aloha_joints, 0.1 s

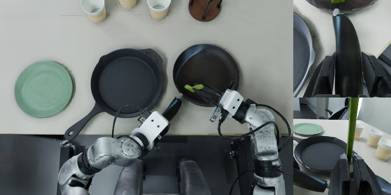R joints -19 -38 -1 -5 34 10 52, 320 -99 155, 51 86 -7, 85 -50 16, 6. L joints -35 31 -29 -36 -80 72 44, 247 -15 66, 54 -54 -65, -70 -71 0, 31. Camera 149 8 865, 20 3 -98, 0 -100 -3
[-0.607, 0.545, -0.501, -0.621, -1.389, 1.251, 0.768, 0.38, -0.333, -0.668, -0.025, -0.094, 0.589, 0.177, 0.914, 0.07]

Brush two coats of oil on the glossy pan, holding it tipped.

[-0.607, 0.545, -0.501, -0.621, -1.389, 1.251, 0.768, 0.00, -0.345, -0.661, -0.016, -0.099, 0.583, 0.175, 0.912, 0.00]
